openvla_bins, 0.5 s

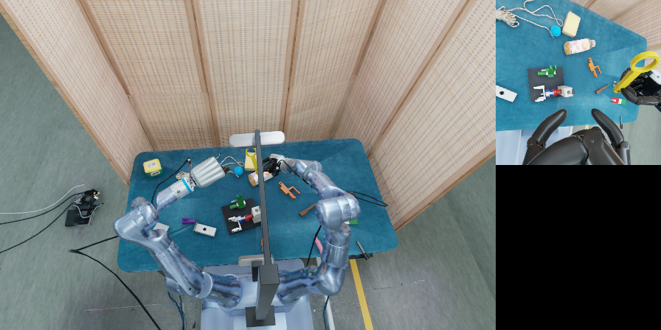R 40 19 1176, -99 6 14, 10 -40 91, 9, tips -27 101 104, -49 109 129, -52 87 95, -55 85 65, -70 83 53. L -105 21 1082, 37 16 91, 86 -42 -28, 29, tips 21 100 116, 44 119 138, 38 76 82, 48 74 63, 62 70 51. Camera 1406, -1 -54 -84

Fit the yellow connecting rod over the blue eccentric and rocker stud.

124 122 128 172 94 136 0 128 128 128 128 128 128 128 128 128 128 128 128 128 128 128 139 125 137 74 155 88 78 128 128 128 128 128 128 128 128 128 128 128 128 128 128 128
